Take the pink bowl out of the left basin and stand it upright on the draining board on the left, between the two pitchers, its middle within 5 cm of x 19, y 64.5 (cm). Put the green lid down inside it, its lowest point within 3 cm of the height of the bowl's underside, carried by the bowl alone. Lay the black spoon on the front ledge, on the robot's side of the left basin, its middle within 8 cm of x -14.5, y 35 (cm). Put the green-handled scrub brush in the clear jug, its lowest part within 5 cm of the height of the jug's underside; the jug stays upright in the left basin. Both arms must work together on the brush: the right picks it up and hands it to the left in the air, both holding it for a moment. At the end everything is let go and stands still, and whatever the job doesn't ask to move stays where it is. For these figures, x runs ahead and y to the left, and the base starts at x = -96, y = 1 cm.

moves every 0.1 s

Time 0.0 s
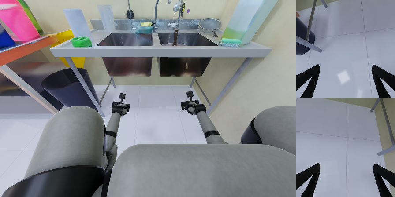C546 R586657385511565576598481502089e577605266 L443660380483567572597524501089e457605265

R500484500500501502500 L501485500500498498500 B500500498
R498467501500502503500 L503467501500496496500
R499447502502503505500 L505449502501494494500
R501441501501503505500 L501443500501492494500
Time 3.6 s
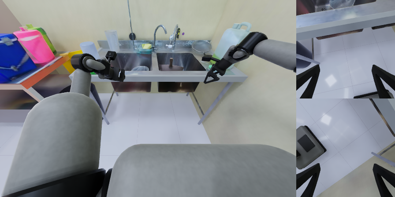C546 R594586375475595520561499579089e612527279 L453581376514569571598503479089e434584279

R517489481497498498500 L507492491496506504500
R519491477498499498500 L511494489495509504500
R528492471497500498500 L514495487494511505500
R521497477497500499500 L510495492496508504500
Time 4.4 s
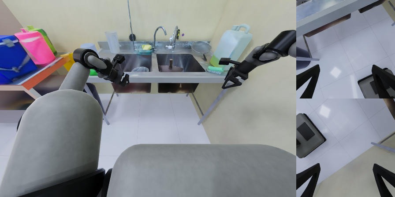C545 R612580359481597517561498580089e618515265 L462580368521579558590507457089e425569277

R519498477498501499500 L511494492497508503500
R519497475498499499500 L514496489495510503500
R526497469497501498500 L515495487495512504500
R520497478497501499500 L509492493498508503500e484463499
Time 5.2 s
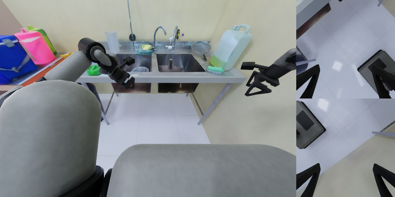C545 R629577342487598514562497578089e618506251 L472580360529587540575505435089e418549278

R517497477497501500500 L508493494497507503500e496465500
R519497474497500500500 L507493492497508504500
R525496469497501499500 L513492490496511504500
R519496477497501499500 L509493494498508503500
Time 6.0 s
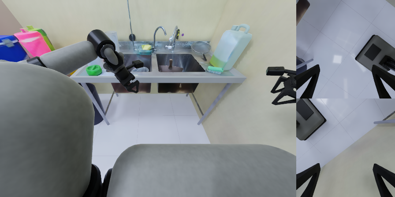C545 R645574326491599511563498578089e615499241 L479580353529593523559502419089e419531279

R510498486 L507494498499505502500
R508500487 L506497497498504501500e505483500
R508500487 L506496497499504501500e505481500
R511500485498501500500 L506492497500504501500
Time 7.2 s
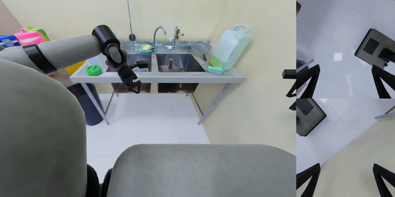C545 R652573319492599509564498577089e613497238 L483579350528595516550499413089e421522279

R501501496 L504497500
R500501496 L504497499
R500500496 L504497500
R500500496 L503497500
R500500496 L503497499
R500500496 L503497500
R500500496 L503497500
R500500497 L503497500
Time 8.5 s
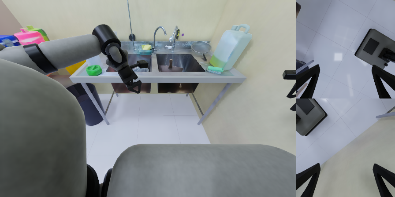C545 R652573318492599508564499577089e613497238 L483579350529594516549500413089e421522280

L501498499
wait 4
B505501500
B510502500
B514503500
B518504500
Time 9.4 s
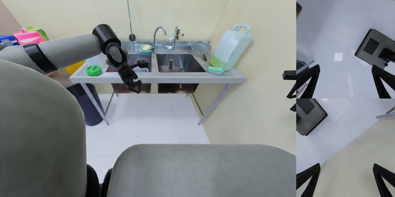C545 R652574318492599508563500577089e613497238 L483579351529594516549500413089e421521280

B519505500
B519505500
B519505500
B519505500
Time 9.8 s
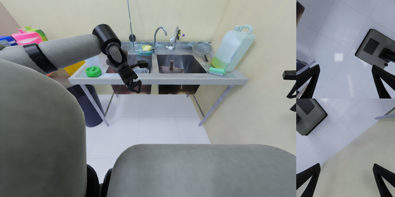C546 R652576319492599508564500577089e613500239 L484581352529594516549500413089e421524282

B519505500
B519506500
B519506501
B519506500
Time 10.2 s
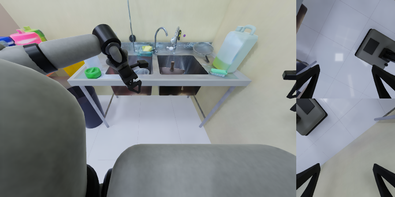C546 R651576314492599508565500576089e611499235 L483581349529594515548500412089e420524280

B518505500
B518505500
B518505500
B519505500
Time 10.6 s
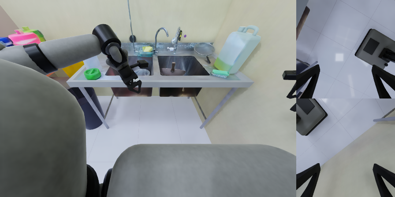C546 R653576316492599508564500577089e613500237 L484582350529594516549500413089e421524280

B519505500
B519505500
B519505500
B519505500
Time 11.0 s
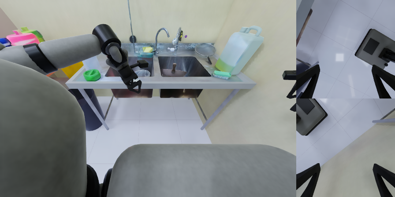C546 R647576319492599507563500577089e608499240 L478581352529594516549500413089e416524281

B519505500
B519505500
B519505500
B519505500
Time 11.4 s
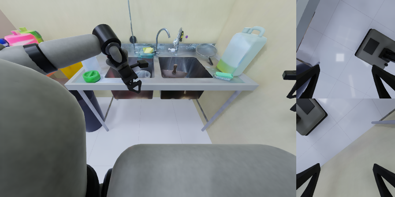C546 R651574313492599508564500577089e612497233 L483579346529594516549500413089e420521276

B519506500
B519506500
B519506500
B519505500
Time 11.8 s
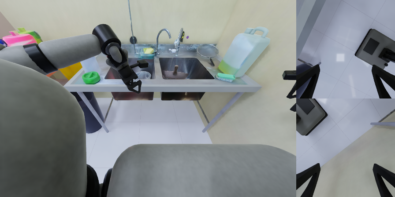C545 R649573320492599508564500577089e610496240 L480578354529594516549500413089e418521284

B519505500
B519505500
B519505500
B519505500
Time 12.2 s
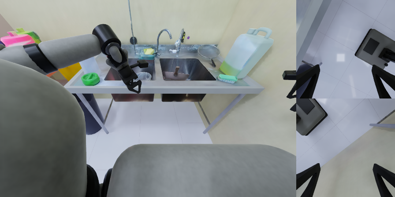C546 R651576316492599508564500577089e612500237 L482582350529594516549500413089e420524279

B519505500
B519505500
B519505500
B519505500
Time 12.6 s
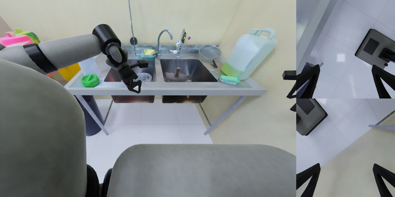C546 R650576316492599508564500577089e611500237 L482582351529594516548500413089e419524281

B518505500
B518505500
B518506500
B519506500
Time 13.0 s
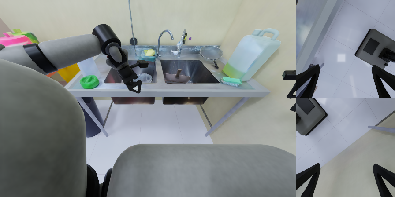C547 R649576308492599508565500576089e608499230 L481581345529594515547500412089e417524276

B519506500
B519505500
B519505500
B519505500
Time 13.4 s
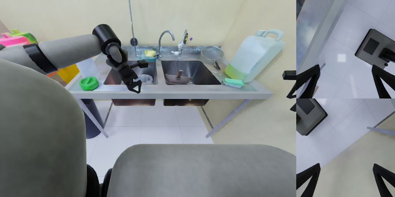C545 R652575319492599507563500578089e614499239 L483580350529594516550500413089e422523279

B519505500
B519505500
B519505500
B519505500
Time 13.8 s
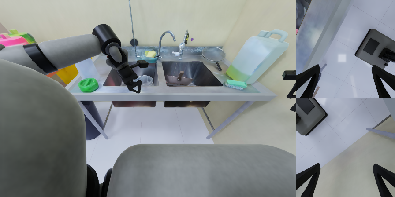C546 R651576316492599507564500577089e612499237 L483581349529594516549500413089e420524279

B519505500
B519505500
B519505500
B519505500
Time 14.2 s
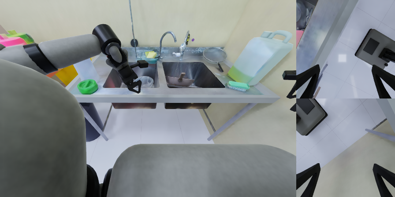C546 R651575316492599508565500576089e611499237 L483581351529594516548500412089e420523282

B519506500
B519506500
B519506500
B519505500
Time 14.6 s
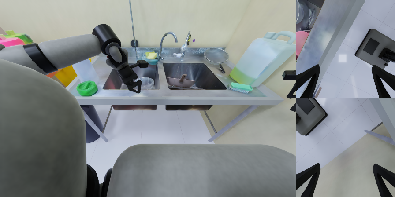C546 R651576316492599508564500577089e612500236 L483582350529594516549500413089e420524279

B518505500
B518505500
B518505500
B519505500
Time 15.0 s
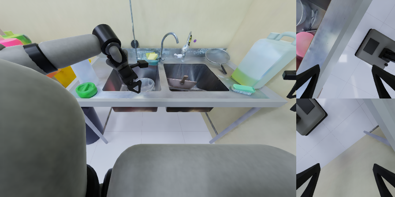C545 R650576313492599508564500577089e611499233 L482581346529594516549500413089e419524276

B519505500
B519505500
B519505500
B519505500
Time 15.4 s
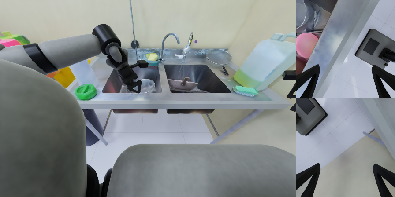C546 R652575314492599508565500576089e612498235 L484580349529594515548500412089e420523279

B519505500
B519505500
B519505500
B519506500
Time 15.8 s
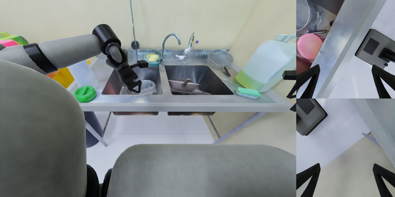C546 R650572316492599508564500577089e610495237 L481577350529594516549500413089e418520280

B519506500
B519506500
B519505500
B519505500
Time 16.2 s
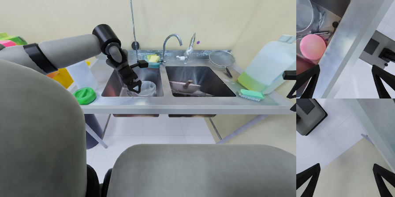C546 R652577306492599508566500575089e611501228 L485583344529594515546500411089e420525276

B519505500
B519505500
B519505500
B519505500
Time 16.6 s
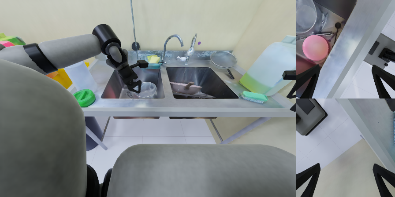C545 R650575318492599508564500577089e611499238 L481581351529594516549500413089e419523281

B519505500
B518505500
B518505500
B518505500
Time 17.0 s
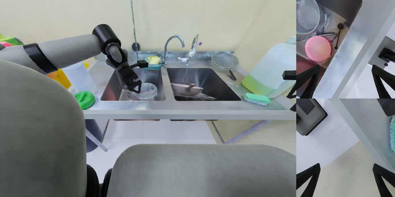C547 R651577316492599508564500577089e612501237 L483582350529594516549500413089e420525280

B519505500
B519506500
B519506500
B519506500
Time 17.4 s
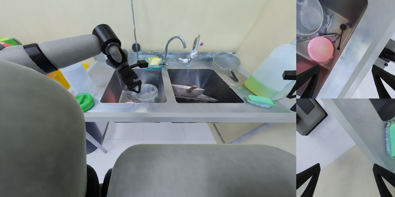C546 R649578315492599508564500577089e609502236 L480584350529594516549500413089e418526279

B519505500
B519505500
B519505500
B519505500
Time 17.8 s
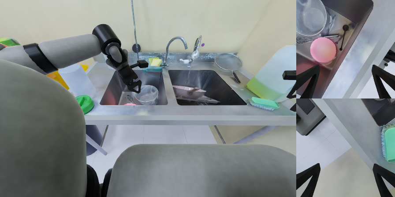C546 R650573312492599508565500576089e609496233 L482578349529594515547500412089e418521279

B519505500
B519505500
B519505500
B519505500
